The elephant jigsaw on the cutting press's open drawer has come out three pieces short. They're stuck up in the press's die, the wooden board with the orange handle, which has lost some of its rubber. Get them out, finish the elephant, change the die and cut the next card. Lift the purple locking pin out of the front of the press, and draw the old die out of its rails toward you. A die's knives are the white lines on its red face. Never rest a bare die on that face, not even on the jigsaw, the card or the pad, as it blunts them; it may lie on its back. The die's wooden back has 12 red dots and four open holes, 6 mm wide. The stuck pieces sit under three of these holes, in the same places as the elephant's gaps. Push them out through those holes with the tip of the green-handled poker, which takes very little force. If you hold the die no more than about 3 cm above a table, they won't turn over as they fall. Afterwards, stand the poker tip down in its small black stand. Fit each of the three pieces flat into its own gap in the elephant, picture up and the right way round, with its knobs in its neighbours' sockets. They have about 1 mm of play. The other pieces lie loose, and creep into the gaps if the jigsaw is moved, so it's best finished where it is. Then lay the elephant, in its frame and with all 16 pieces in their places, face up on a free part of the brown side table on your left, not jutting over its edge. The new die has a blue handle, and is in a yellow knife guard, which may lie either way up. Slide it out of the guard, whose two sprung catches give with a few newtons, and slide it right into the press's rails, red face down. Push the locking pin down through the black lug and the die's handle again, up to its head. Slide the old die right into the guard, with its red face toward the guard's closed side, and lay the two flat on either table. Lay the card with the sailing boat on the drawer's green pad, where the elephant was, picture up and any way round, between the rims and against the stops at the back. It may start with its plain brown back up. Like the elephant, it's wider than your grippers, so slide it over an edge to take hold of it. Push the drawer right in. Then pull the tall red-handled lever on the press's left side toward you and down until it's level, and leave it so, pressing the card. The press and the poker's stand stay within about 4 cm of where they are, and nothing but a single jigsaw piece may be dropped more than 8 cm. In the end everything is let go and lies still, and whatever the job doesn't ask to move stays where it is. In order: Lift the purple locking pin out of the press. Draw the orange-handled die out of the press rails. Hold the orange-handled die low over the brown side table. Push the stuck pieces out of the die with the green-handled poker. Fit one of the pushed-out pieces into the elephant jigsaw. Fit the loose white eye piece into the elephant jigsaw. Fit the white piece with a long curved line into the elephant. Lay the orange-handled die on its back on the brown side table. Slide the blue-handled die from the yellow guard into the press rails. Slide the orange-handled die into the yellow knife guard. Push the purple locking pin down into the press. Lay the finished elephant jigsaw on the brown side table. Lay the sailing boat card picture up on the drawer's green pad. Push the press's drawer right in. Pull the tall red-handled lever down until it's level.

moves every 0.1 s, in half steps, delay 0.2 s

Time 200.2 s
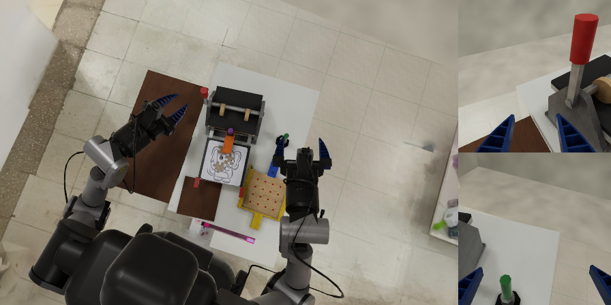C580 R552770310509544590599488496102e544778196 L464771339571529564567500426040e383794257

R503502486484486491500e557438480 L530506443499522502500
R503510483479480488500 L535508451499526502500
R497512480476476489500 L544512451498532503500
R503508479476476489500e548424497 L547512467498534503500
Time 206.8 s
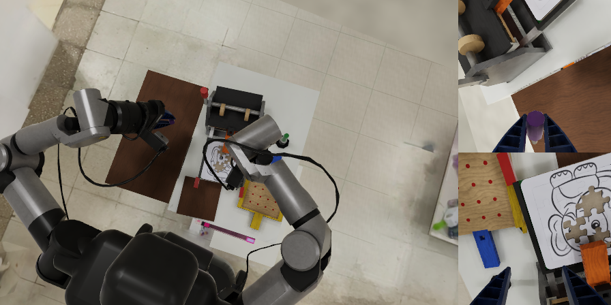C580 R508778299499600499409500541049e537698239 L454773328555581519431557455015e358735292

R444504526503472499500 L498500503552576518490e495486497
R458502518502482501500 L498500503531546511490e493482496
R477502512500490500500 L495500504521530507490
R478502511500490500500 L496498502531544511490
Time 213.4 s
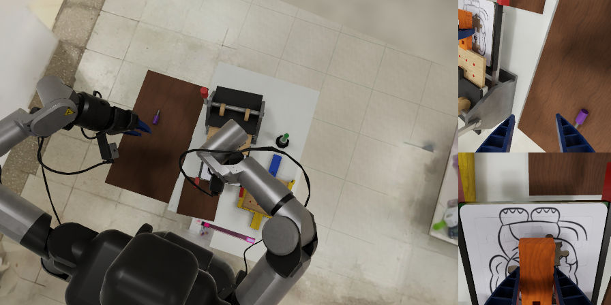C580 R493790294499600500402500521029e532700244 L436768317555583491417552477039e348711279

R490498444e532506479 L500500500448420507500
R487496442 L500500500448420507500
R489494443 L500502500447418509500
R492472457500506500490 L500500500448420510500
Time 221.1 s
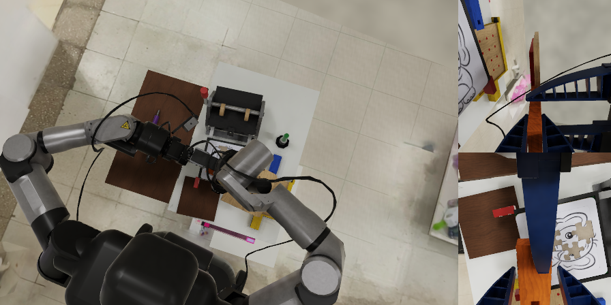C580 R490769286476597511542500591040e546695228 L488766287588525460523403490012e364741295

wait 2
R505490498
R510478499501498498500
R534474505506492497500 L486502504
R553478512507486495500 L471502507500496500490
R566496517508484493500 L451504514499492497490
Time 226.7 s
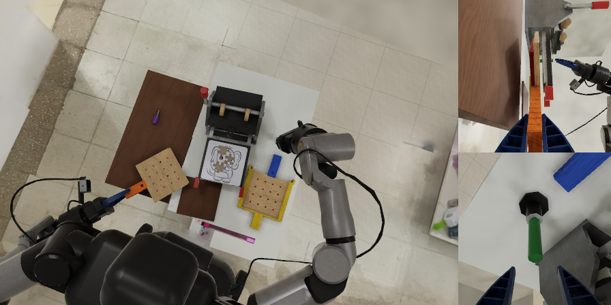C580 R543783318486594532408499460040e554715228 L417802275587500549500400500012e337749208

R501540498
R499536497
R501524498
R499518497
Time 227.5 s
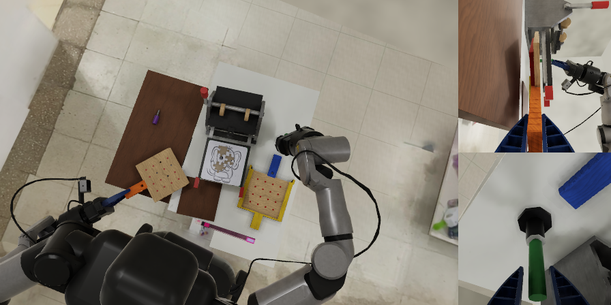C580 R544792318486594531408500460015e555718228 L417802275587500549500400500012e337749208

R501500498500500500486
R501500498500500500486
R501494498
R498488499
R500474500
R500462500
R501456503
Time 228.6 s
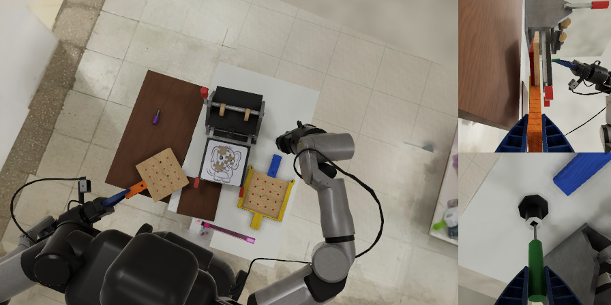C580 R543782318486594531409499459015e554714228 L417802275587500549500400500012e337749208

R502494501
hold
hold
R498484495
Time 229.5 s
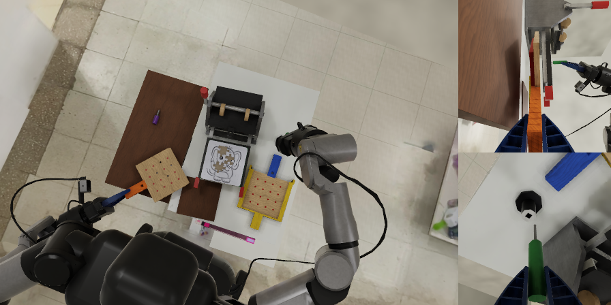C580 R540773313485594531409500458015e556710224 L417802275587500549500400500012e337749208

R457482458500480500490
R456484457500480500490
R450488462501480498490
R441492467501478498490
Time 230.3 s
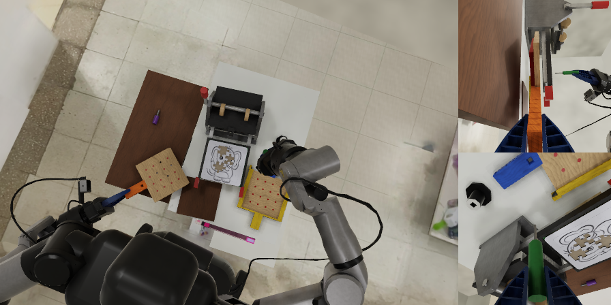C580 R522768300478594527423500436015e558706218 L417802275587500549500400500012e337749208

R426498497500484500490
R425500499500484500490
R424500501501484498490 L499500502
R456498500501490498490
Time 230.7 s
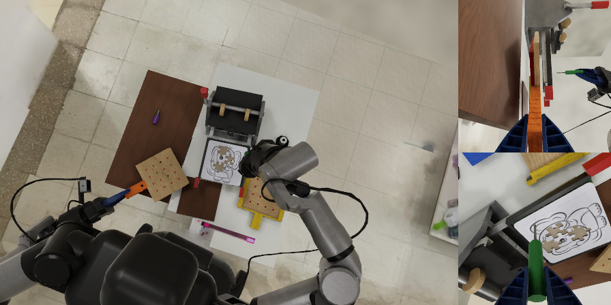C580 R506768299475594523430499428015e555705222 L417802275587500549500400500012e337749208

R454498499500490500490 L497502501
R440500500500488500490e479488525
R425500499500484500490e471488532 L497504501
R458500497501490498490
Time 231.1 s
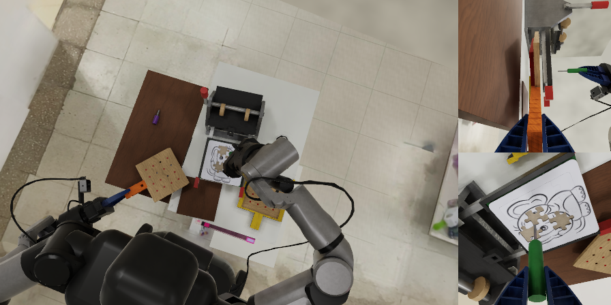C580 R495768299473594522437500423015e552704227 L416803275587500549500400500012e337749208

R455500498500490500490
R441500499500488500490 L500502500
R427500500500486500490 L500504500
R456498500500492500490
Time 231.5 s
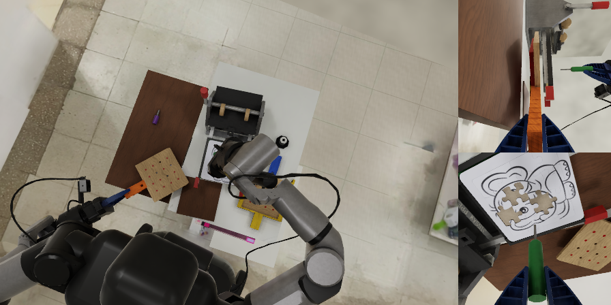C580 R484768298472594519443500418015e547703232 L416803275587500549500400500012e337749208

R456498500500490500490 L499502502
R439500502500488500490 L497502501
R425500499502484501490 L497504501
R456498500502492501490
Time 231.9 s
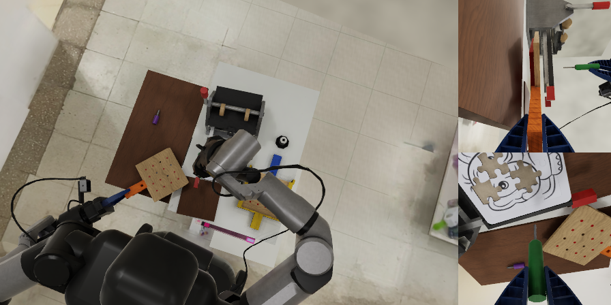C580 R472768298470594516450499413015e541703238 L416803276587500549500400500012e337750208

R458498501501492498490
R441500503501488498490 L500502500
R427500500500484500490 L498504499
R429508499500486500490 L497504501
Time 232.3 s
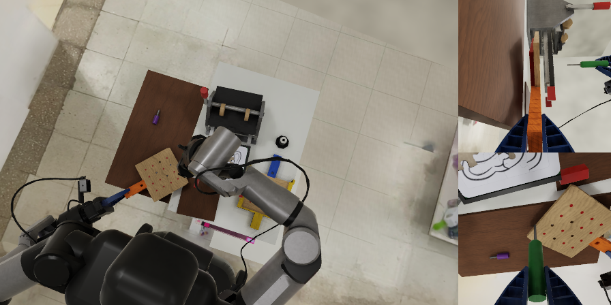C580 R461768298469594514457500409015e534703244 L416804276587500549500400500012e337750209

R434516499500486500490 L497504501
R459512500500492500490
R483524502
R491536504501498498490
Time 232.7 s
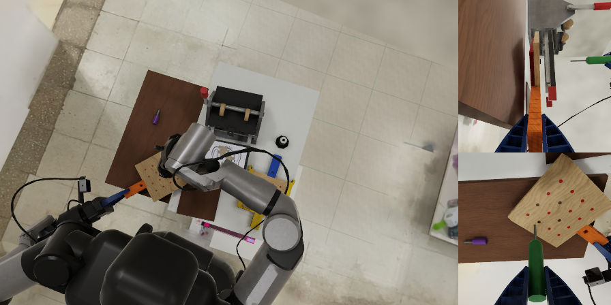C580 R448770298467594511466499406015e526704249 L415805276587500549500400500012e337750209

R492536498
R495530497e502524505
R501528498e506524506
R498524495
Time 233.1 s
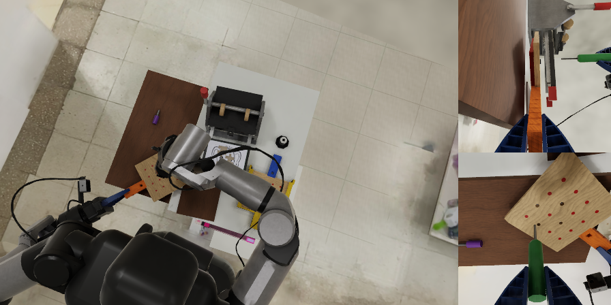C580 R447776299468594512466501406015e525707250 L415805276587500549500400500012e337750209

R499518497
R499518497
R500514500
R499514497
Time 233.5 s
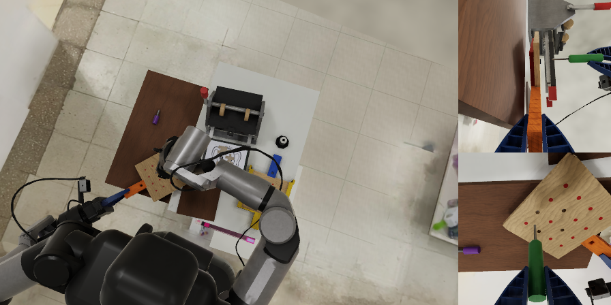C580 R447780298468594512467500406015e525710251 L415805276587500549500400500012e337750209

R500514500
R501516498
R500510500
R499504497
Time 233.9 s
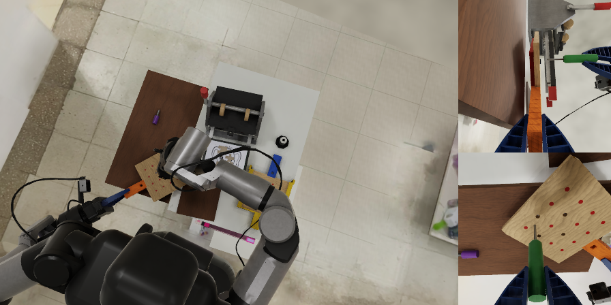C580 R447782298468594511467500406015e525711251 L415805276587500549500400500012e337750209

hold
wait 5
R501506498
R503512495
R504514493
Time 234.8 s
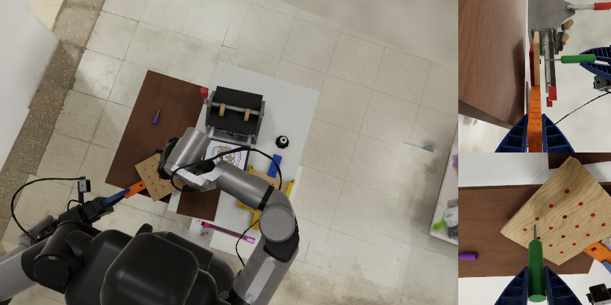C580 R447783298468594511467500406015e525712251 L415805276587500549500400500012e337750209

R505512496
R503512499
R500508500
hold
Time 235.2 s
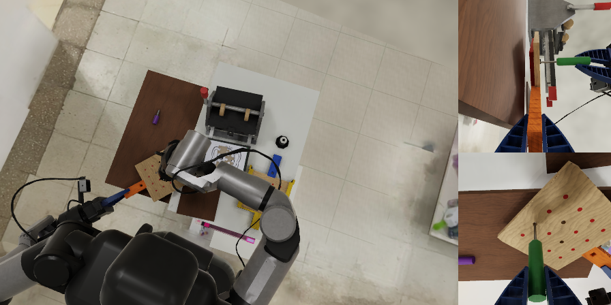C580 R447786297468594511467500406015e526712251 L415805276587500549500400500012e337750209

hold
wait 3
R500506500
R500514500
R501516498
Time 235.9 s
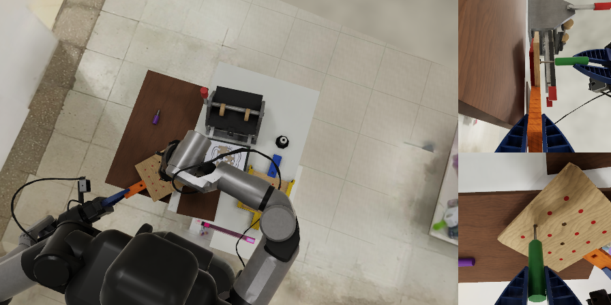C580 R447786297468594511467500406015e526713251 L415805276587500549500400500012e337750209

R501516498
R501510498
R501504498
R500484500
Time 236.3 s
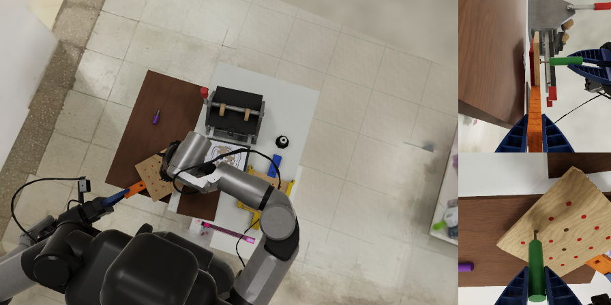C580 R448789297468594511467500406015e526714252 L415805276587500549500400500012e337750209

R500466500
R491462492 L494502503
R480470482 L484502507500504500490
R474482474 L477500508502506501490
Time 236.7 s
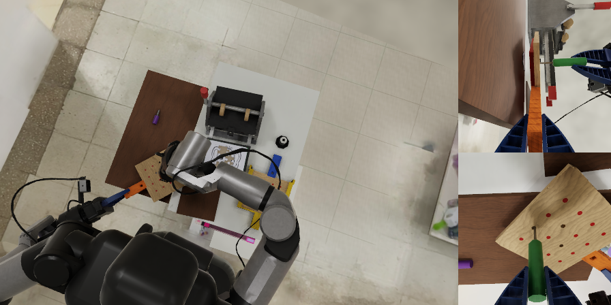C580 R447785296468594511466500406015e526712251 L415805276587500549500400500012e337750210

R475490475 L476500510502506501490
R478496478e496504502 L480500507500506500490
R482498483e498506503 L484500507
R487498483 L490500506502502501490
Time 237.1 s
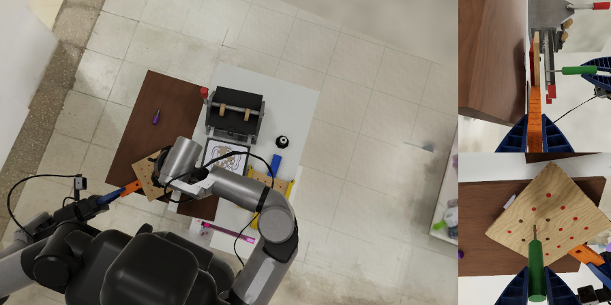C580 R442783292468594512466500406015e524710251 L411805277589500545500400500012e336750212

R489498487 L491500504502502501490
R487498490 L491498504500504500490
R491498492 L494500503
R496504495 L496500502
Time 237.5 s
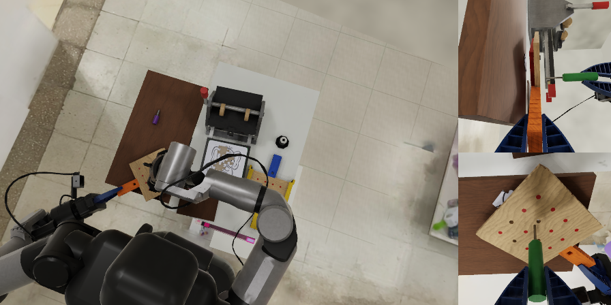C580 R440783289468594511466500406015e524710252 L409805277590500544500400500012e335750214

R498510499
R498508499
hold
hold
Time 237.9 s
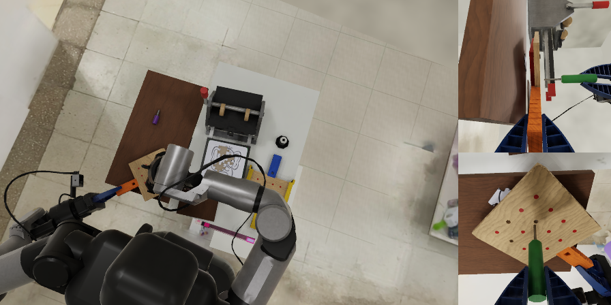C580 R439784288468594511467500406015e523711252 L409805278590500543500400500012e335750215

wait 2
R500504500
R500510500
R501512498
R499510497
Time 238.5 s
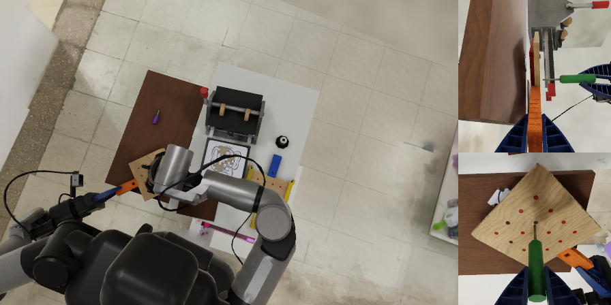C580 R439785288468594512467500406015e523711252 L409805278590500543500400500012e335750215

R499506497
hold
hold
hold
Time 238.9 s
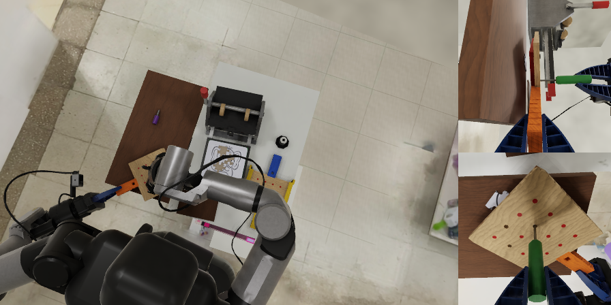C580 R439786288468594511467500406015e523712252 L409805278590500543500400500012e335750215

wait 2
R502506501
R502512501
R500516500
R498516499
R500510500
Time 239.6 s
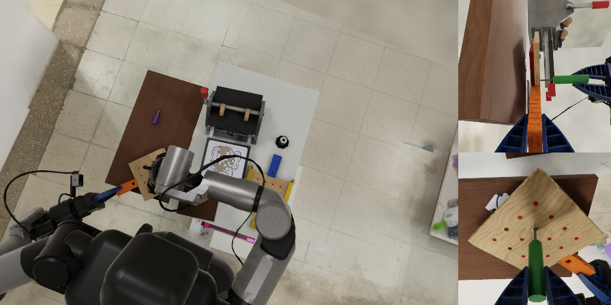C580 R439788288468594512467500406015e523712253 L409805278590500543500400500012e335750215

hold
R500484500
R500466500
R502462488 L510500490499506502490
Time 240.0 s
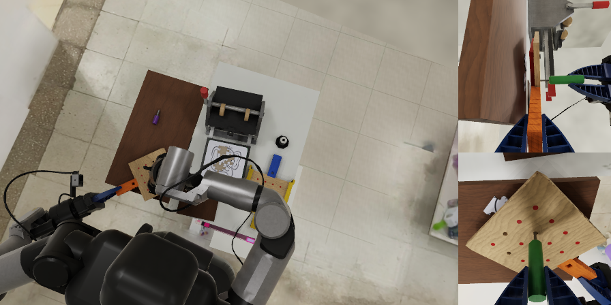C580 R439789288468594511467500406015e523712252 L409805278590500543500400500012e334749215

R503470474 L519500479499512502490
R506484464 L526500466500518500490
R506492469 L526500466500518500490
R503496474e516504493 L525498473500516500490
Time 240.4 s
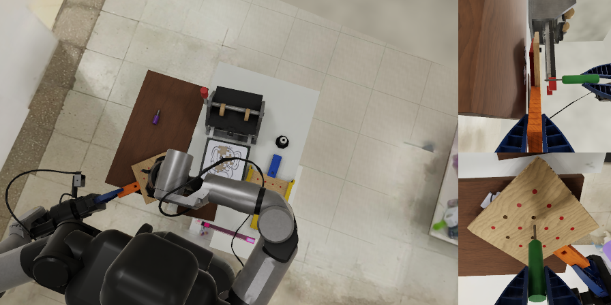C580 R440783283468594511466500406015e525710251 L411805274593501536501400500012e334749217

R503496483e512506495 L518498480501510498490
R503498483 L513500485501508498490
R504498484 L512500484500508500490
R502498485 L511500485500508500490
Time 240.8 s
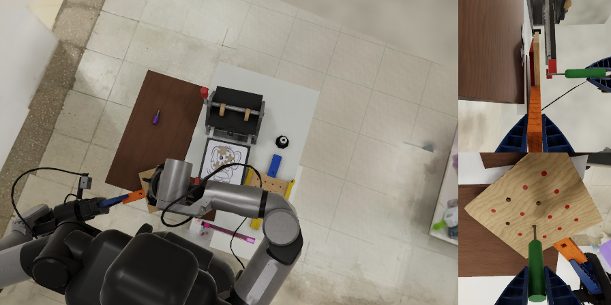C580 R440783279468594511467500406015e527709250 L415805270596500528500400500012e333749219

R501498487 L511500488500506500490
R501498489 L510500490500506500490
R500504496 L506500494
R500508500 L504500498
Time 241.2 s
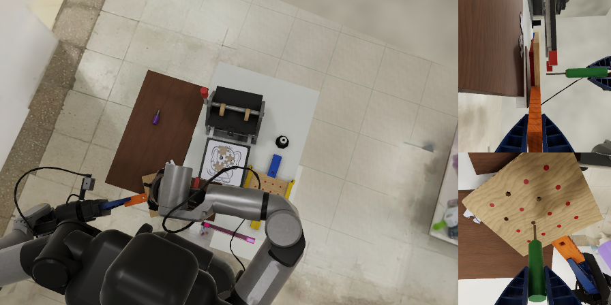C580 R441783276468594511467500406015e528709249 L417805268597501524501400500012e333749220

R501508498
hold
hold
hold
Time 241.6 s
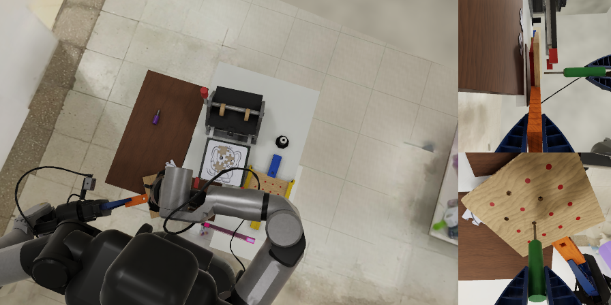C580 R441784276468594511467500406015e528710249 L417805267597501524501400500012e333749221

hold
R499506502
R498510503
R501512503
R501510503
R501506503
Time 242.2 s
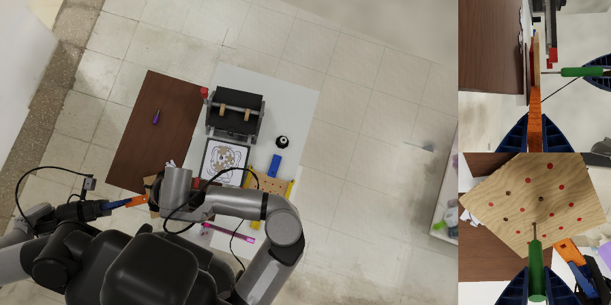C580 R441786276468594511467500406015e528710250 L417805267597501523501400500012e333749221

hold
hold
hold
hold
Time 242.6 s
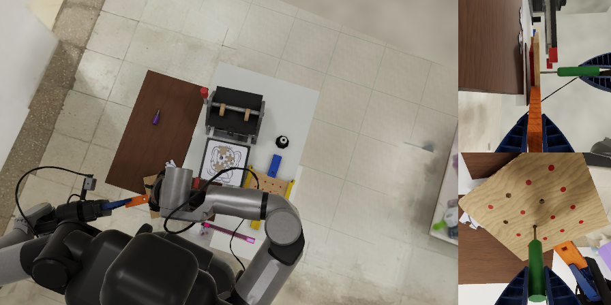C580 R441787276468594511467500406015e528711250 L417805267597501523501400500012e333749221

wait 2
R500502500
R500504500
R500510500
R501514498
R501512498
R499508497
R499504497
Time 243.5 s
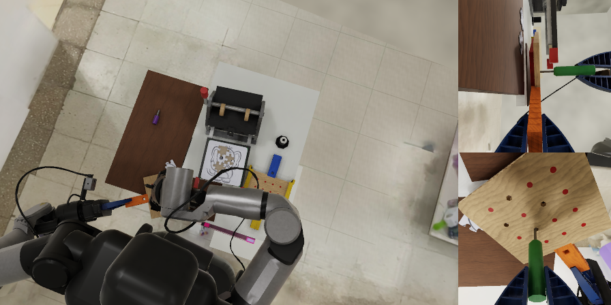C580 R441789276468594511467500406015e528712250 L417805267597501523501400500012e333749221

hold
R501492498
R501482498
R500454500
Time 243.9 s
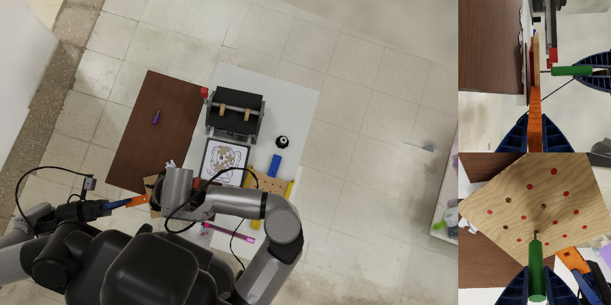C580 R441789276468594511467500406015e528711250 L417805267597501523501400500012e333749221

R501432503
R499450506
R509452508503502502490e509490492
R519440504502504501490e517484487
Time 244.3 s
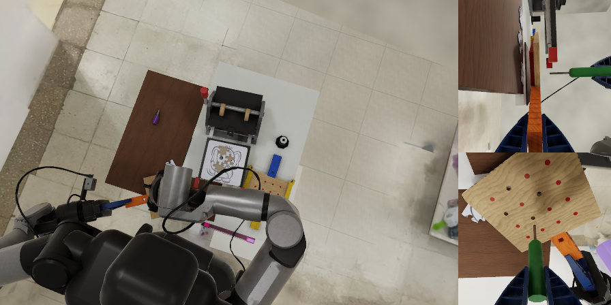C580 R440780276468594511467500406015e529708249 L417805267597501523501400500012e333749221

R512446507
R533466514500506500490
R559478517500512500490
R556482518500512500490
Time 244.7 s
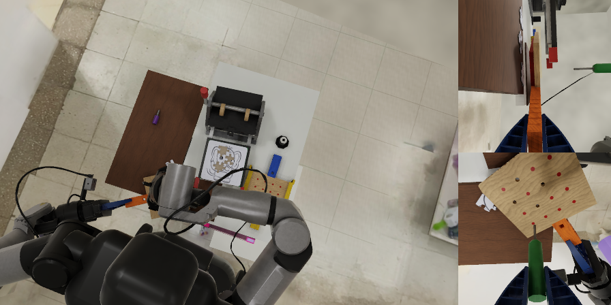C580 R445771277468594512465500406015e532705246 L417805267597501523501400500012e333749221

R557492514500510500490 L500490500
R564496518500512500490 L500478500
R571500517500514500490 L498474499
R543500509500508500490 L498486499
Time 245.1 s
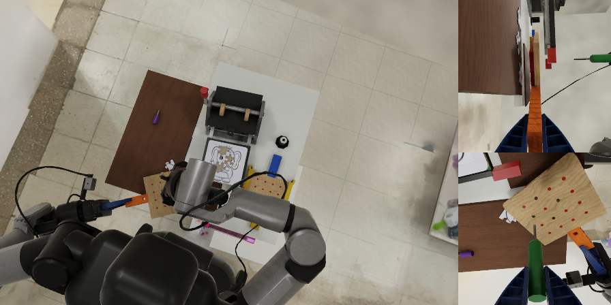C580 R458769281469594515456500410015e540705240 L417803267597500524500400500012e332748221

R543498509500508500490 L496476507503500502490
R559498513500512500490e531494465 L493460517505498503490
R573498518500514500490e534494460 L493452521506498506490
R545500509500508500490 L496472511504500505490
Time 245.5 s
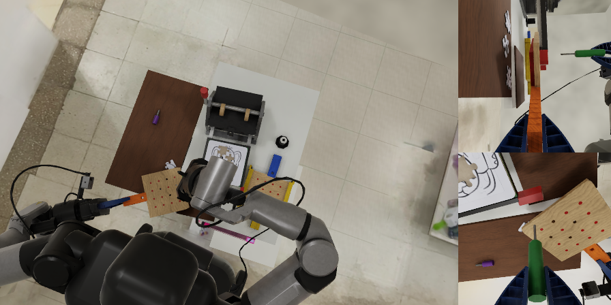C580 R469768284470594518450500414015e546705235 L417797269597501524501400498012e331743221

R544500511500510500490 L491478525510498506490e498482495
R560500516500512500490 L483472546515496511490e498480496
R573500518497514501490 L482466556518496513490
R545500509497510501490 L488480533512498507490
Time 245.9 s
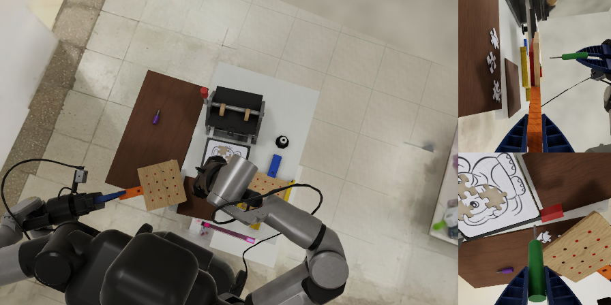C580 R480768287472594520444501417015e551705229 L415791276596504526507401491012e330737221

R544500511500510500490 L489482535511498509490
R560498516500510500490 L484476553516496512490
R573498518500514500490 L482470561520496514490
R545500509500510500490 L488482537511496509490
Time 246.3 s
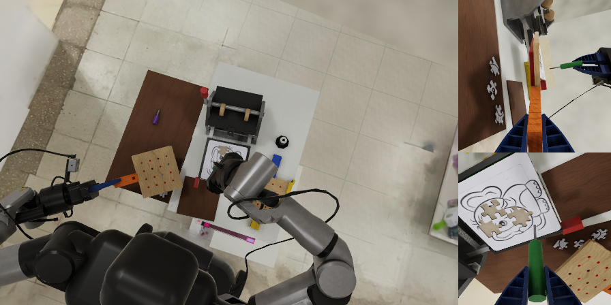C580 R491768290473594522438500421015e554706224 L412786286595508530514403480012e330734221

R545500509500510500490 L488482537512496507490e500500500
R562500517500512500490e508492477 L484476553516496512490
R574500519497514501490e508492477 L480470564520496514490
R546498512498510499490 L487482539514498508490
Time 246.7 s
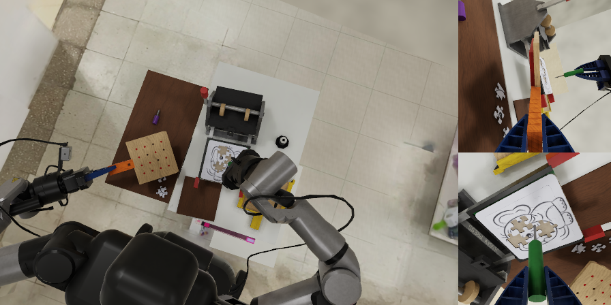C580 R502768292474594524432500426015e557706220 L409781296593511534522407471012e330732223

R544496511500510500490 L489482540514496508490e500506504
R560496516500512500490 L485476556516496512490
R575500517500516500490 L480470564520496514490
R545500509500510500490 L489482540513498510490
